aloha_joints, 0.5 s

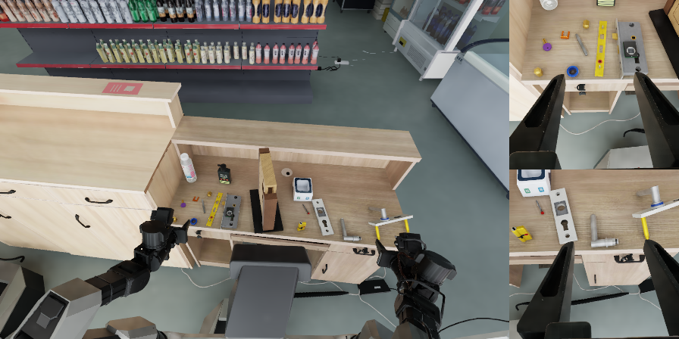R joints -36 55 -23 -9 30 -11, 237 -396 326, 89 -8 -46, -10 -100 0, 51. L joints -21 72 -26 -24 16 -4, 306 261 320, 88 -8 -47, -9 -100 0, 51. Camera -59 5 1013, 65 1 -76, 1 -100 0
[-0.371, 1.253, -0.462, -0.418, 0.274, -0.073, 0.48, -0.630, 0.952, -0.409, -0.153, 0.518, -0.198, 0.48]

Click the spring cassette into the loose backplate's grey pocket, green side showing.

[-0.415, 1.591, -0.560, -0.509, 0.312, -0.118, 0.48, -0.630, 0.952, -0.409, -0.153, 0.518, -0.198, 0.47]
